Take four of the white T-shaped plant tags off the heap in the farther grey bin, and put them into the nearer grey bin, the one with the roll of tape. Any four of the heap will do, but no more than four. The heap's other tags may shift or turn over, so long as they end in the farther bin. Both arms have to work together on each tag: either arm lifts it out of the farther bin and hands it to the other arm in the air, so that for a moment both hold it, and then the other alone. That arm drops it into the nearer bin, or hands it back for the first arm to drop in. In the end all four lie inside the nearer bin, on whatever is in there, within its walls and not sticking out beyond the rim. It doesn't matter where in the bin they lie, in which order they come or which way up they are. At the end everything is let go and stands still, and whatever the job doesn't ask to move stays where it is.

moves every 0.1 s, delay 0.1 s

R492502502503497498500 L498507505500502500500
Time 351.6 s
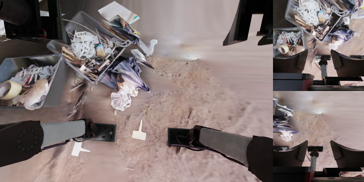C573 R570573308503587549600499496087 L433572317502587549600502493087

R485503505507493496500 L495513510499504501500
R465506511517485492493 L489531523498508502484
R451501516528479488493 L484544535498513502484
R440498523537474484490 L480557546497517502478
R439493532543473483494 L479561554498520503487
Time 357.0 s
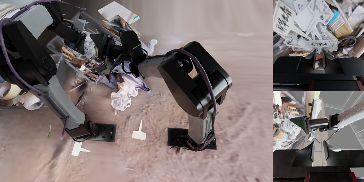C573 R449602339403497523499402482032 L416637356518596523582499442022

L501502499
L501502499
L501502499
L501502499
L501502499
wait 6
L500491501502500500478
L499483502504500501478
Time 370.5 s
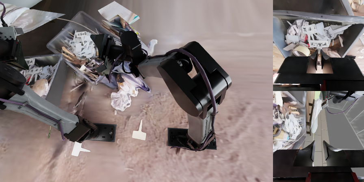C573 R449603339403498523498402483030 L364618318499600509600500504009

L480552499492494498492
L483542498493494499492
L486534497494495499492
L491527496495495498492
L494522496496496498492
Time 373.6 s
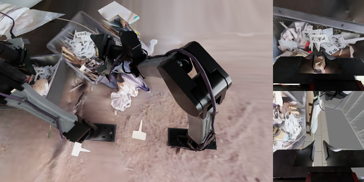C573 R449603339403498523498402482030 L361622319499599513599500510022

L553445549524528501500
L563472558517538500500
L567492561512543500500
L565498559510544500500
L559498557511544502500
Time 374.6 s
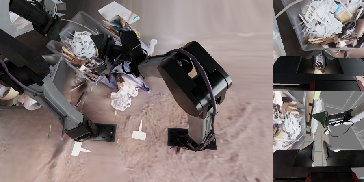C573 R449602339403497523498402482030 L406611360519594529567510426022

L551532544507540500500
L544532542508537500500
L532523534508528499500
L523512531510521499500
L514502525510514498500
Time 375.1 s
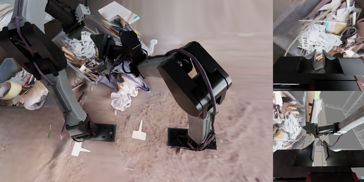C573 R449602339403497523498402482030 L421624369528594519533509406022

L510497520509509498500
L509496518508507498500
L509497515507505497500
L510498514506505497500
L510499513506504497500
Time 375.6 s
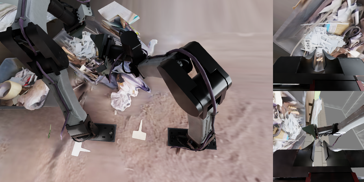C573 R449602339403497523498402482030 L422624371529594520528512405022

L508499512505504498500
L507499509504503498500
L504500505
L501500502
hold
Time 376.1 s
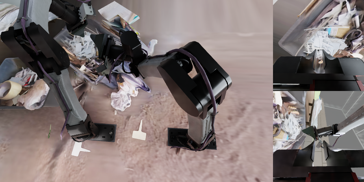C573 R449602339403497523498402482030 L424623374532592523525516404022

hold
L499500498
L499500498
L499500498
L499500498
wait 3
L499506499499500500500
L500511500498501500500
L501518499496501500500
L501524498494501500500
L500526498494501500500
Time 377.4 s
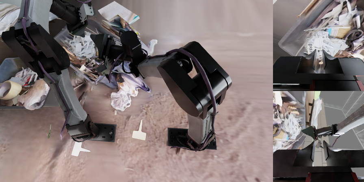C573 R449602339403497523498402482030 L424625374532592522525514404022

L500523498495501500500
L500515499497501500500
L500512499
L500511499
L500512498497500500500
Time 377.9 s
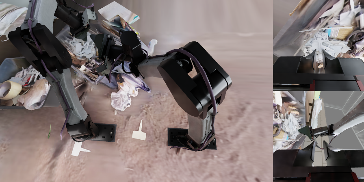C573 R449602339403497523498402482030 L424632374533593518525510404022

L500509499
L500507499
L500504499
hold
hold
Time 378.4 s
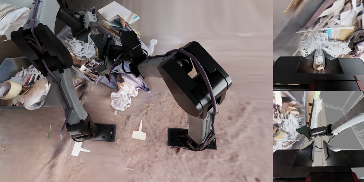C573 R449602339403497523498402482030 L424634374534593516525508403022

hold
hold
L500502497
L501503497
L500502497
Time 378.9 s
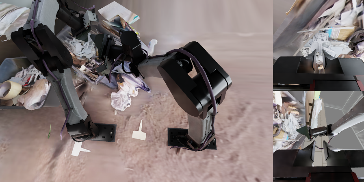C573 R449602339403497523498402482030 L424634374533593517525509403022

hold
hold
hold
L500500500500500501478
L500500500500500501478
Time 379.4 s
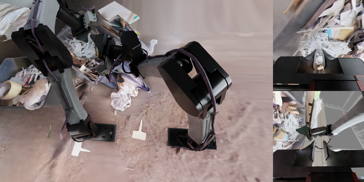C573 R449602339403497523498402482030 L424634374534593516525508403009

L500500500500500501491
L500500500500500500495
L500500500500500500495
L500500500500500500495
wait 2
L500494500501500500495
L499488501503500501495
L499488501
L499488501
L500488501
L499488501
L499489501
L499489501
L499489501
L500489501
L500490502
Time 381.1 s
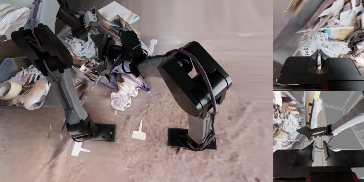C573 R449602339403497523498402482030 L424633373533593516524508403006

L500492502
L500496502
hold
L500501502
L500501502
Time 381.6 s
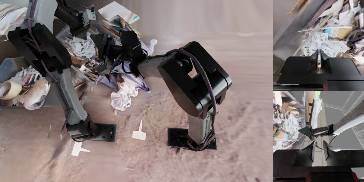C573 R449602339403497523498402482030 L424631373532593518524510404006

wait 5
L493499500501498500495
L485497499501497500495
L479489498503495500495
L476481497504495500495
L478466498507495501495
L484451499511497502495
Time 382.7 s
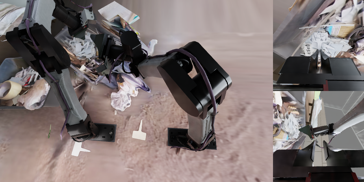C573 R449602339403497523498402482030 L420630373531593521527512405006

L496438489512491498495
L505431477512485494495
L512439459511476487495
L516449451512470482495
L518467447513465478495
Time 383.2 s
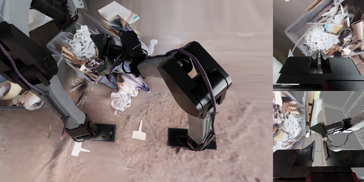C573 R449602339403497523498402482030 L423607360531588536544521413006

L519477450516463477495
L518484459516466479495
L515484469516469481495
L508485486513476485495
L504490494510482488495
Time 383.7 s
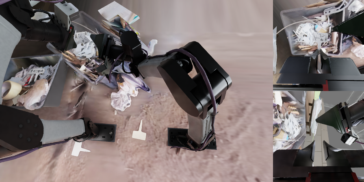C573 R449602339403497523498402482030 L430600336528575560577519440006

L500494503507489491495
L499499505504493494495
L498499506503496495495
L497499505503497497495
L497500504503498497495
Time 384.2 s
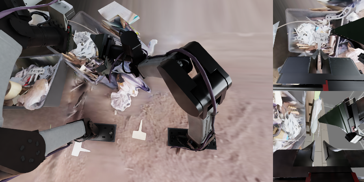C573 R449602339403497523498402482030 L430599336527571565583517447006

L497500504503499497495
L498500503502499498495
L500499503
L501499502
hold
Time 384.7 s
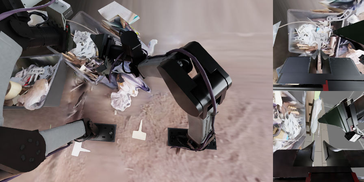C573 R449602339403497523498402482030 L429599337527569567584516449006

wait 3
L505501499500503500495
L510500499500505500495
L518500500500507500495
L524499500500509500495
L526499500500510501495
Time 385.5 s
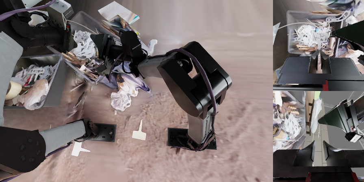C573 R449602339403497523498402482030 L433599338530569566583515446006

L522500500500508501495
L513500499500505501495
L507500499500504501495
L504500499
L503500499
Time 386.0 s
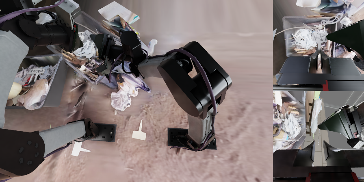C573 R449602339403497523498402482030 L437599338534568565580515442006

L503500499
L503500499
L503500499
L503500499
L502500499
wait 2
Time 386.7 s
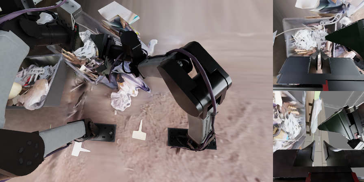C573 R449602339403497523498402482030 L438599338535568564578516440006

hold
hold
R500500500499500500470
R500500500499500500470
R500500500499500500486
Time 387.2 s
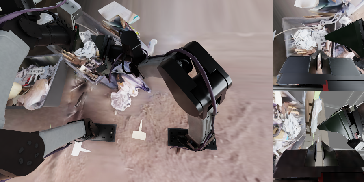C573 R449602339403497523498402482001 L438599337535569564578516440006

hold
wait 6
L500499500500499500521
L500499501500499500521
L500499501500499500516
hold
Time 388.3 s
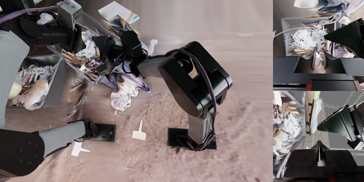C573 R449602339403497523499402483001 L439599337535569563578516439026

L498499500
hold
L499500501
L499501501
hold
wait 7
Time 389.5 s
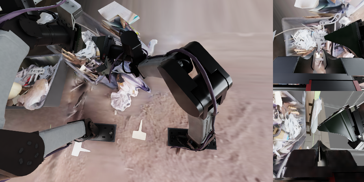C573 R449602339403497523499401483001 L439599338535569564578516440026

L499501501500500501474
L499501501500500500474
L500500501500500500488
L500500501500501500495
L500501501500501500495
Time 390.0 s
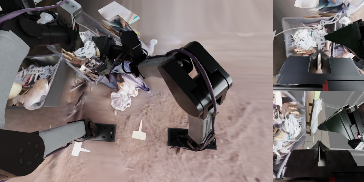C573 R449602339403498523499401483001 L438599338535569564579516440006

L500500501500501500495
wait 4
R500500500501500500530
R500500500501500500530
R500500500501500500521
hold
hold
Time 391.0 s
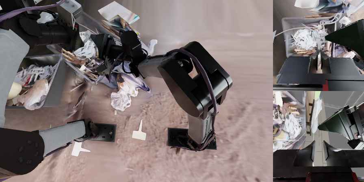C573 R449602339403498523498401483030 L438599338535569563578516440006

hold
hold
L494501499500498500495
L488500498500496500495
L473501496500491500495
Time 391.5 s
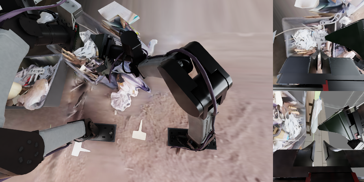C573 R449602339403498523498402483030 L438599338534569564578516440006

L458501494499487500495
L441503487494482500495
L432504481489481499495
L426507475483480498495
L426511469479480497495
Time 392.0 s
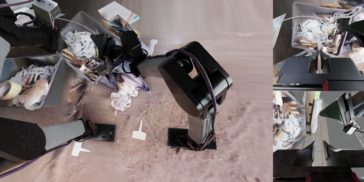C573 R449602339403498523498402483030 L413598336519572567591514460006

L429514463476481497495
L430516459474480497495
L430516457473480497495
L430516455472479496495
L435523455473480495495
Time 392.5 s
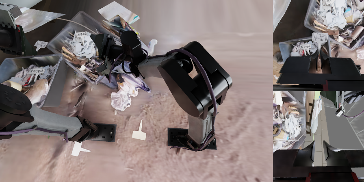C573 R449602339403498523498402483030 L379600328504585552599505484006

L440530455474480495495
L457543459479483494495
L470551465483486495495
L482550472488489496495
L486549479491490497495
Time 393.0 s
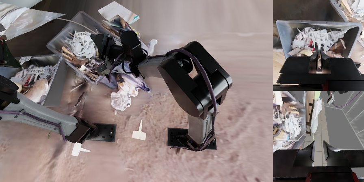C573 R449602339403498523498402482030 L359613318499593536600500502006

L488540485494491498495
L489532488495492499495
L493522489495494499495
L497517489495495498495
L501515488494495497495
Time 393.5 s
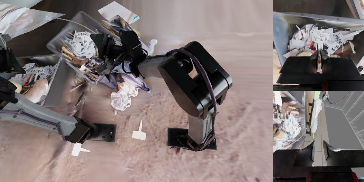C573 R449602339403497523499402482030 L355620317497593536600501506006

L502515487494495497495
L502515487494496497514
L502515487494496497513
L503513488494496497510
L502509491496497498500
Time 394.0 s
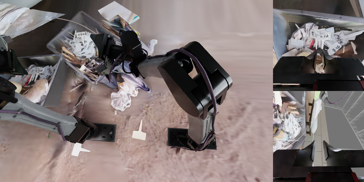C573 R449602339403497523499402482030 L355623315497595533600500509018

L502504495498499499500
L502501498
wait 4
L501498500
L501498500
L500498500
L500498500
L500498501
L500498501
L500498501
L500498501
L500498501
L503489503
L505481505
L515461513
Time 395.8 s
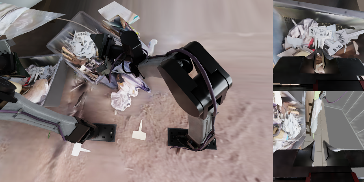C573 R449602339403497523499402482030 L356624314498595530599498510018

L523442520
L543446533499501502500
L562460540496502502500
L575481542492503501500
L574488543493502503500
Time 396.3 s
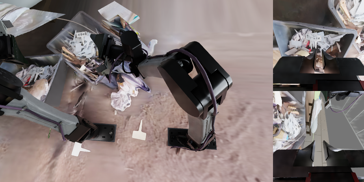C573 R449602339403497523499402482030 L368611326497595530600501506018

L567489542494500506500
L562489542495498508500
L560493544496498508500
L559502546495498507500
L557523542492498506500
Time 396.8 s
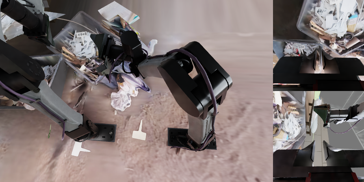C573 R449602339403497523499402482030 L401607349494596527600507496018

L555536538491497506500
L545541530491497506500
L536539526493497506500
L522528518496497505500
L513518512498497505500
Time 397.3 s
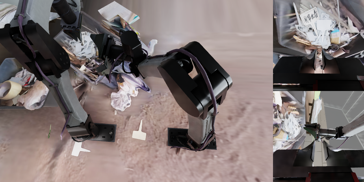C573 R449602339403497523499402482030 L421623363492598518599510492018

L505508508500497504500
L501503507501498504500
L499502506501498504500
L499503506500499503500
L500503506500499503500
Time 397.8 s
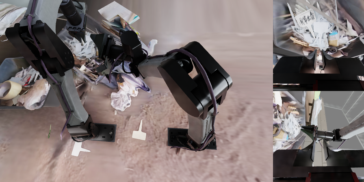C573 R449602339403497523499402482030 L422624363490598517599511495018

L500503506
L501504501
L502503500
L502501499
hold
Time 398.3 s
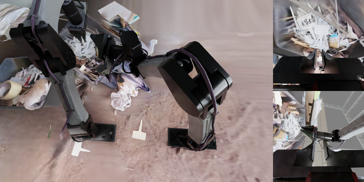C573 R449602339403497523499402482030 L422625365487598517599514495018

hold
hold
hold
hold
hold
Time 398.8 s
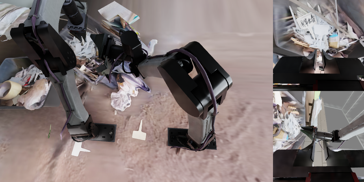C573 R449602339403497523499402482030 L422625364487598517599514495018

hold
L499506500499500500500
L497512499497500500500
L497520498495500499500
L498526498494500499500
L498526497494500499500
L499522497495501499500
L498518498496500499500
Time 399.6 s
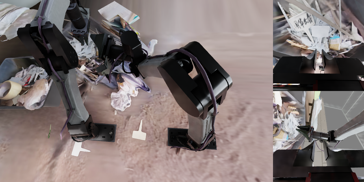C573 R449602339403497523499402482030 L422631364488599511599513495018

L499517498496500499500
L499515498496500499500
L499511498
L498505499
L498502500
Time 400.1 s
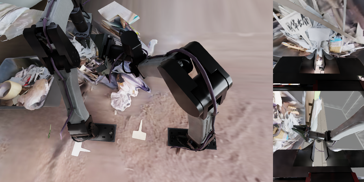C573 R449602339403497523499402482030 L422637363488599506599512494018

L499501500
L499501500
hold
L498502499
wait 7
L500502499499501500493
L500503499499501500493
L500503499499500500495
L500503499
L500503499
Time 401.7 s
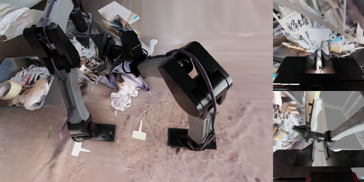C573 R449602339403497523499402482030 L422637363488599506599512494011

L500502500
hold
hold
hold
hold
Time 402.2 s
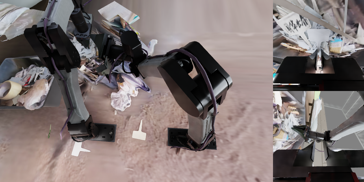C573 R449602339403497523499402482030 L422638363488599506599512494011

hold
hold
hold
hold
hold
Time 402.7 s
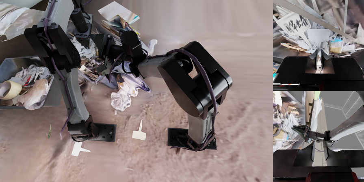C573 R449602339403497523499402482030 L422638363488599505599512494011

L500491501503500500489
L500482502505500500489
L500470504508500501500
L500458505511500501500
L501438492511507500500
L502419480512514498496
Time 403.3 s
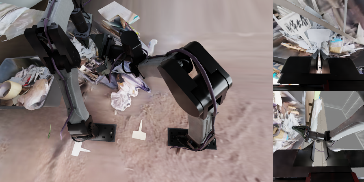C573 R449602339403497523499402482030 L422635363488599507599512493005

L504412456511524496496
L506415437510531494496
L506434432509533494496
L507449442510533494496
L506468462509527495496
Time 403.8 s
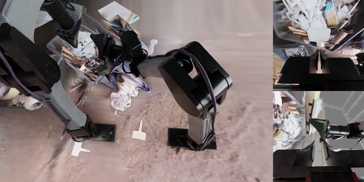C573 R449602339403497523499402482030 L423608340498599515593508463005

L506479476507521496496
L505487489506514497496
L505490494505508498496
L504490497506504499496
L503488497506502499496
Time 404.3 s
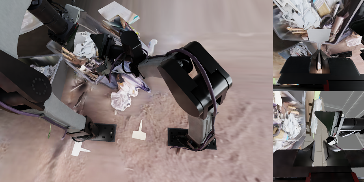C573 R449602339403497523499402482030 L424606335503599516586506449005

L503488497506502499496
L503488498507502499496
L503488499506501500496
L502491500505500500496
L501496502503500500496
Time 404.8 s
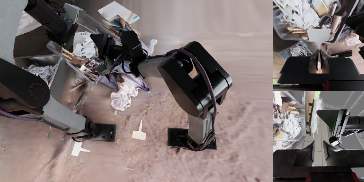C573 R449602339403497523499402482030 L425603333504598519585507447005

L500501503
L500502502
hold
hold
hold
